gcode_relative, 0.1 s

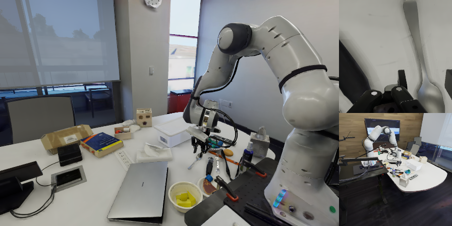R 495 -101 72, 8 13 -99, 99 9 9, 45. Camera -87 580 657, 74 -57 -35, -60 -80 3

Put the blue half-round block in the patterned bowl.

G91 G1 X-25.0 Y11.4 Z0.4 A-1.5 B-0.9 C-0.4 S45.0
